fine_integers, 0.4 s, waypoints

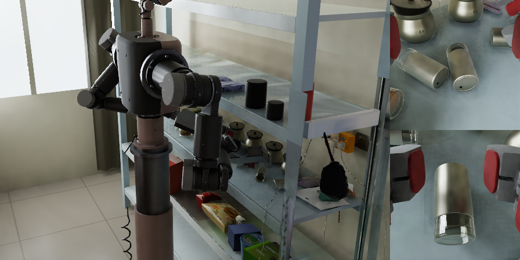R 474 -43 59, 65 53 -54, 71 -67 20, 59. L 419 121 127, 74 -58 -34, -62 -78 -3, 105. Base. Camera -513 -1554 869, 38 86 -34, 91 -41 0
47366,-4293,5863,-23201,-11500,-13751,5891,41935,12106,12690,21777,-7832,15500,10533,0,0,0

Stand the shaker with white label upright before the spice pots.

46215,-5223,7763,-22958,-11396,-14159,6106,42152,11327,12656,21733,-7841,15445,10514,-2,2,2
